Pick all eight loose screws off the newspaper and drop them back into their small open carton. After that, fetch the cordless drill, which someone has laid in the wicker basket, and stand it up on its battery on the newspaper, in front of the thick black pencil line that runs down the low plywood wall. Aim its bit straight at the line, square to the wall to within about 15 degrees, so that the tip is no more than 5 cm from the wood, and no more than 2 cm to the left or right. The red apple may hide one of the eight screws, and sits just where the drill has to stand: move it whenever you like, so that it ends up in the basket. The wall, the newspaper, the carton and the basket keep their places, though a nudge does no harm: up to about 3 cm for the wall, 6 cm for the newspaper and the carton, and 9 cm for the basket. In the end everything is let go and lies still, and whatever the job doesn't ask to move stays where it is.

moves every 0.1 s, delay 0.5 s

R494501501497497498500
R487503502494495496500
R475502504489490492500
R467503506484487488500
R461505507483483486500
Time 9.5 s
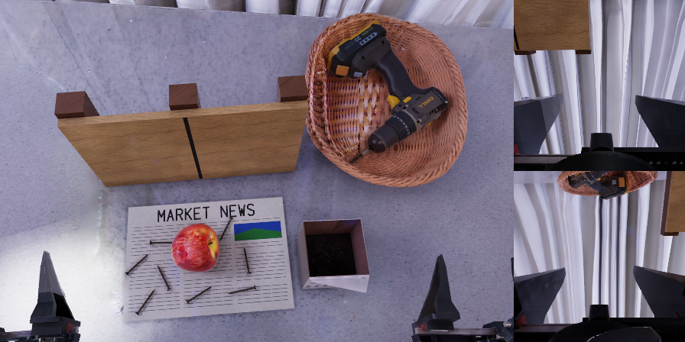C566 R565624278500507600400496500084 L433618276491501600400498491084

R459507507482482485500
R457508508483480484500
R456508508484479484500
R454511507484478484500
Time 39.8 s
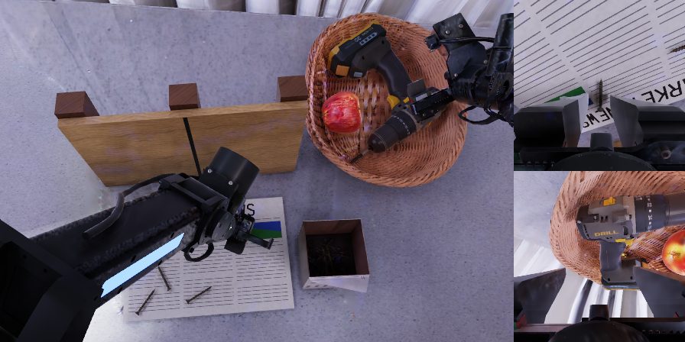C566 R576650359490576564409519463083 L489678302509597521408500538025

hold
L500501499500500500474
L500500499500500500474
L499500500500500501488
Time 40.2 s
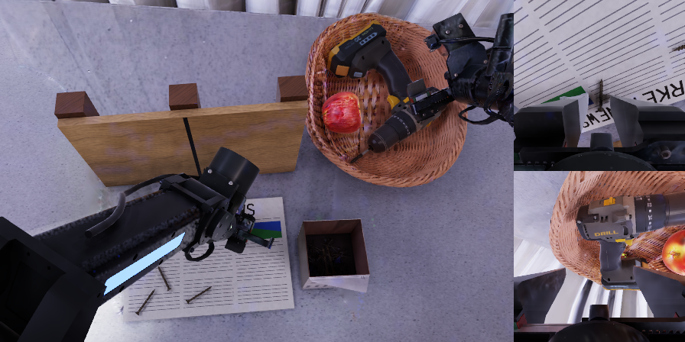C566 R576650359490576564409519463083 L489679303509597522408500538025

L499501500500500501495
L499501500500500501495
L499500500500500500495
L502491498
L505483497
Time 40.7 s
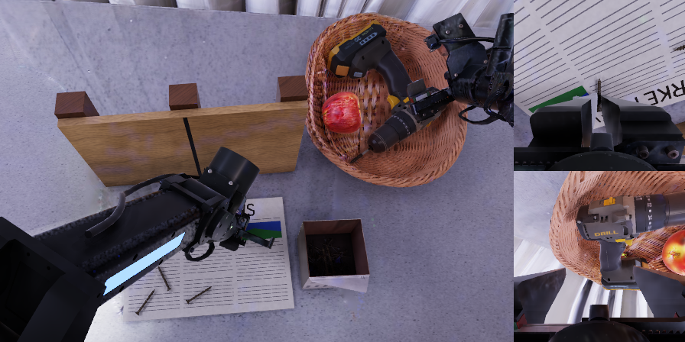C566 R576650359490576564409519463083 L489679303510597521408501538005

L519465493499496497495
L531451491499492494495
L543447485497487491495
L550451480495484489495
L555462477492481488495
L559469477491480488495
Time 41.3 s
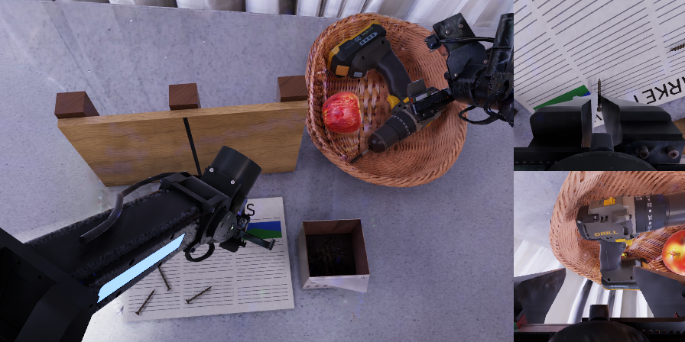C566 R576650359490576564409519463083 L490675301509597521408500538005

L556488480490481490495
L550503483490483491495
L530513490494489495495
L517514495498495497495
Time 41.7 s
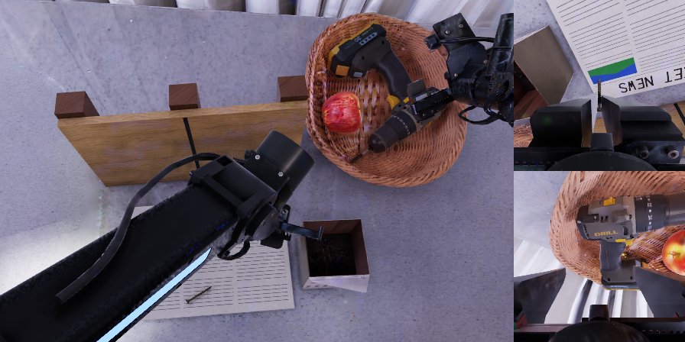C566 R576650359490576564409519463083 L507656297516597520404511525005

L508507501500498498521
L505503502500499499521
L502500501500499499515
L502498501
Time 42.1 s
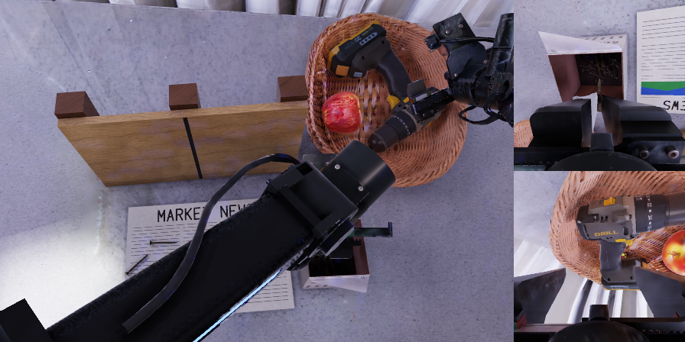C566 R576650359490576564409519463083 L527653290522596514403522503005

L502498501
L502498501
L502498501
L502498501
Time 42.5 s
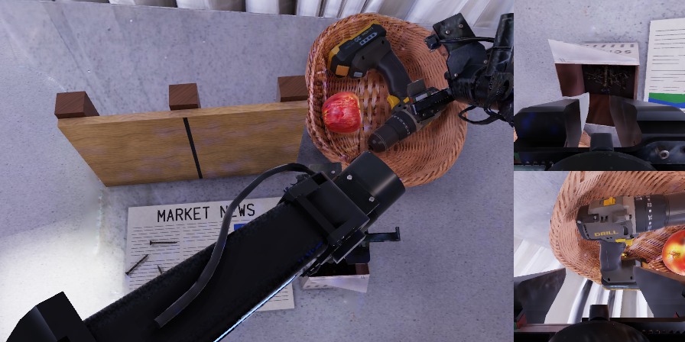C566 R576650359490576564409519463083 L530657289523596513403523500025

hold
hold
L496491499
L492483497500501500500
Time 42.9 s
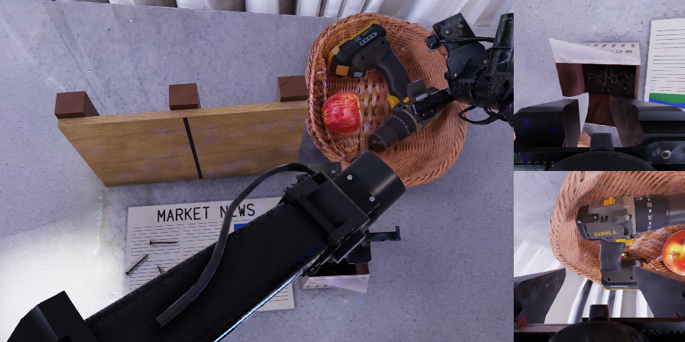C566 R576650359490576564409519463083 L530657289523596514403523500025

L472485492501511505500
L454493487502521511500
L443506484502529514500
L441513484502533515500
L441522484501535514500
L442525485500536513500
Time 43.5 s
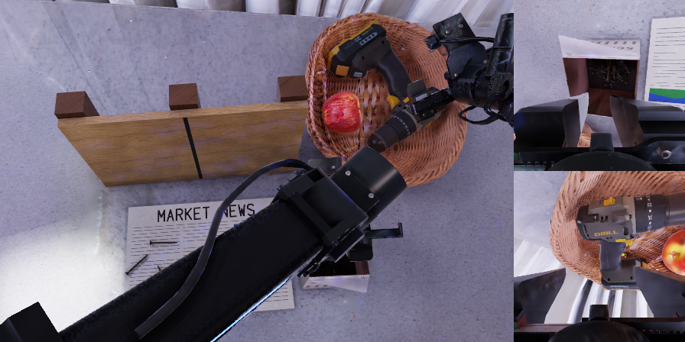C566 R576650359490576564409519463083 L527651288525596514403524504025

L445530486498536511500
L448533487497535510500
L457534488497531508500
L464532490497528506500
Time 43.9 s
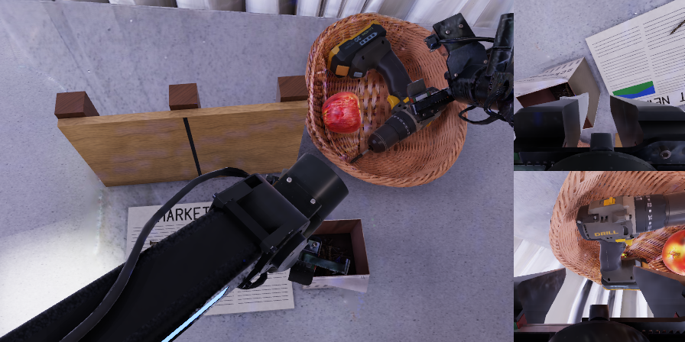C566 R576650359490576564409519463083 L508653283514599509407510535025

L478526494498519503500
L487521496498511501500
L496511498499506500500
L498505498499503500500
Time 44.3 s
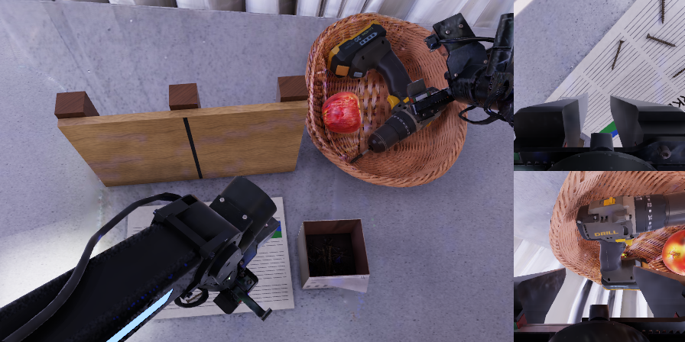C566 R576650359490576564409519463083 L487665277503600502428501570025

L499502497
L498501497
L498501496
L498502496
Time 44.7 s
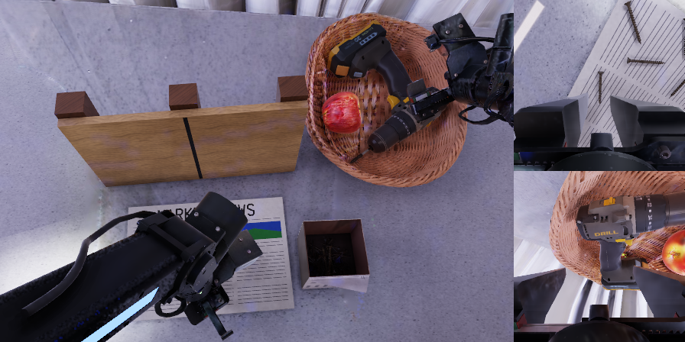C566 R576650359490576564409519463083 L479674275499600499444500583025

L498501496
L499501498
hold
hold
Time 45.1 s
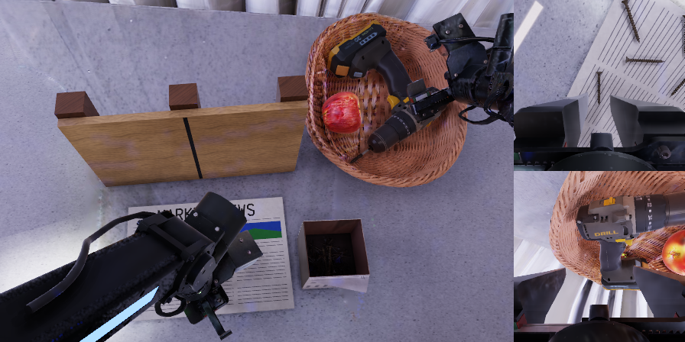C566 R576650359490576564409519463083 L479674275499600500445500584025

hold
hold
L500503499
L499506499
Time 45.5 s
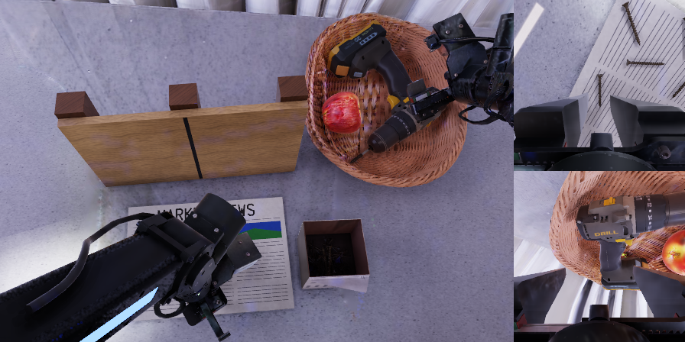C566 R576650359490576564409519463083 L479674275499600499446500584025

L500505500
L501505502
L501507502
L501506501
L501505502
L501506502
L501506501
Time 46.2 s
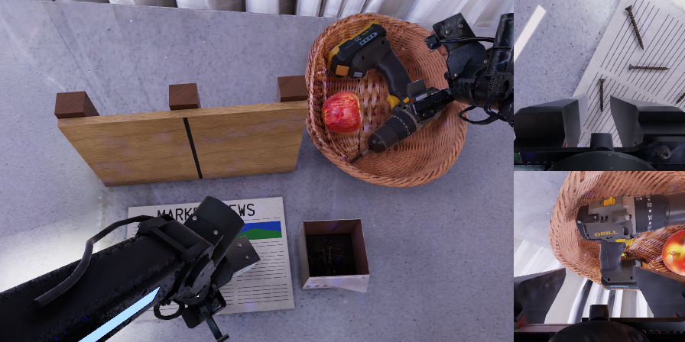C566 R576650359490576564409519463083 L479676274498600498446501584025

L501506501
L501507502
L500500500500500500500
L500500500
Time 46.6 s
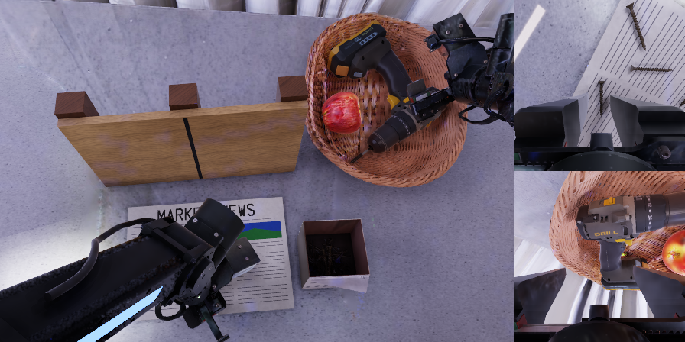C566 R576650359490576564409519463083 L478679274498600498446501584025

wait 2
L500501500500500500474
L500501499500500500474
L498501503501500502488
L497499504502500503495
L497499503502500502495
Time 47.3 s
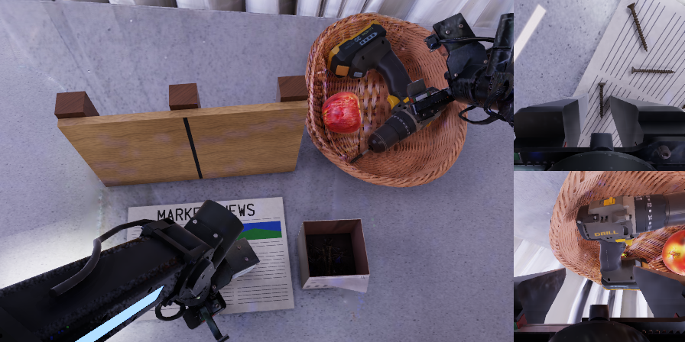C566 R576650359490576564409519463083 L478679274499600498446501584025

L497499503502500502495
L498499503
L498499503
L498499502
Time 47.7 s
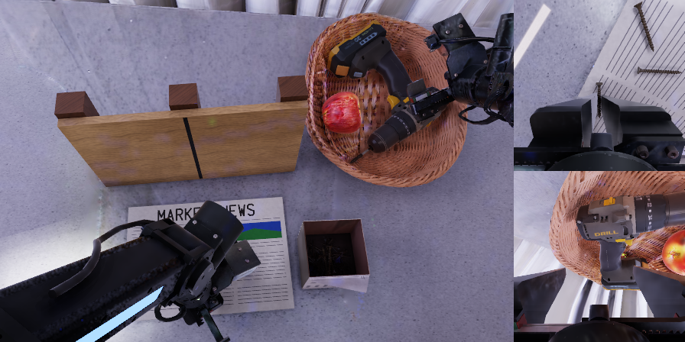C566 R576650359490576564409519463083 L479679273500600495446504584005

L498500502
L499500502
hold
hold
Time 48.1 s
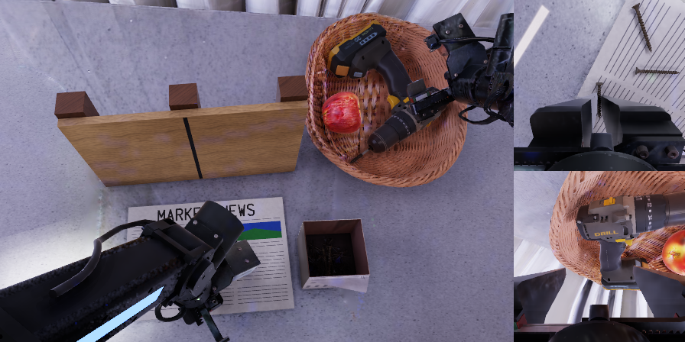C566 R576650359490576564409519463083 L479679273500600496446503584005

hold
hold
L505491502501499500495
L509482504501497500495
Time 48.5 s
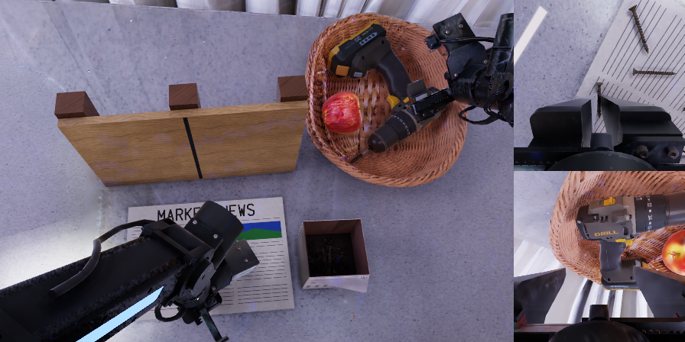C566 R576650359490576564409519463083 L478679273498600497446501584005

L524468510501487498496
L536460514501478497495
L546458515501471496496
L549461513501467496496
L551467511499464496496
L552471511499463495495
L553477510498463494496
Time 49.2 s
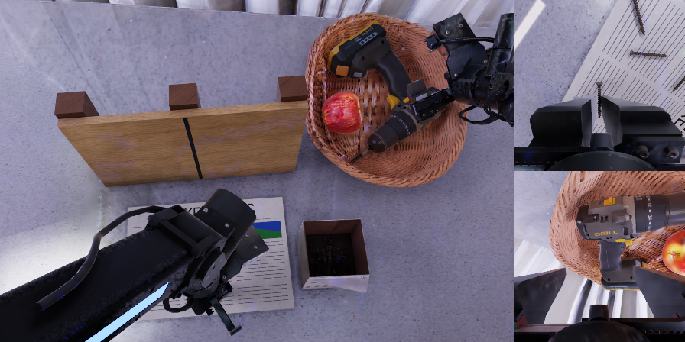C566 R576650359490576564409519463083 L484671277500600500439500579005

L553481509498464494495
L549494506497467494495
L545505504497470495496
L529515502497481497496
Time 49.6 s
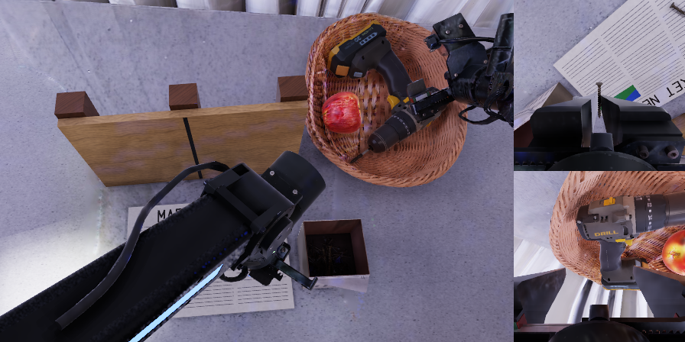C566 R576650359490576564409519463083 L504656285505600505413502550005

L514519500498491499495
L505512502500497500521
L503506501501499500521
L501503500500499500515
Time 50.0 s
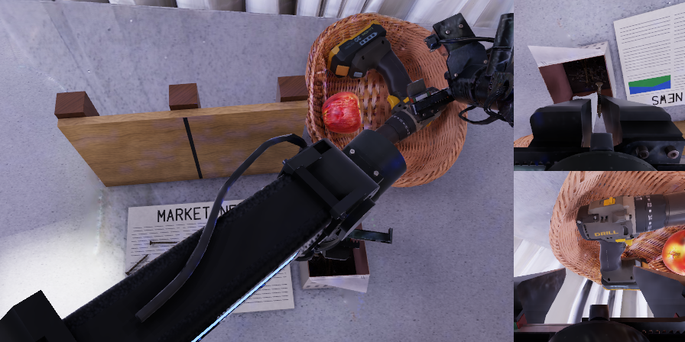C566 R576650359490576564409519463083 L527651289512599507401511506005

L500502500
hold
hold
hold
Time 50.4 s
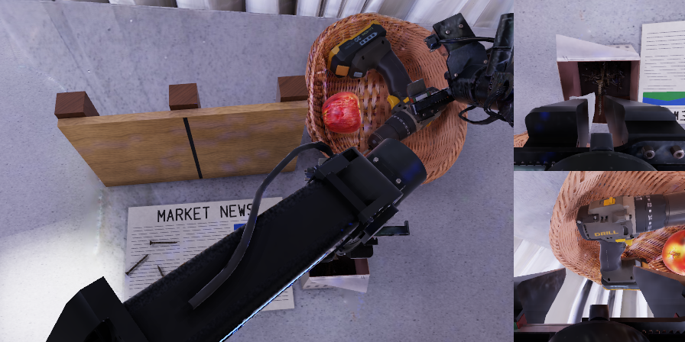C566 R576650359490576564409519463083 L530656290512599507401512499017

hold
hold
hold
hold
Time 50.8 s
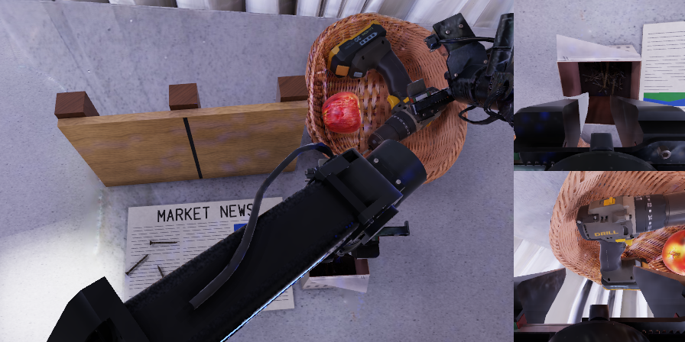C566 R576650359490576564409519463083 L530656289512599507401512499025

L494492499
L488484499
L465482498500495502500
L445486497499490503500
L432498497498485504500
L431507496498482504500
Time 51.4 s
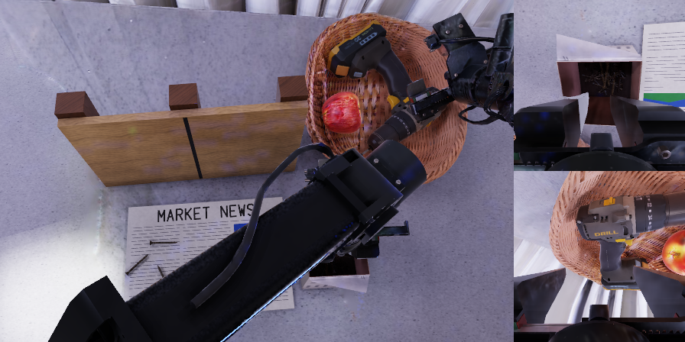C566 R576650359490576564409519463083 L530656289512599506401512498025

L432517494497482504500
L433522493497482503500
L434528493498483503500
L436532493498484502500
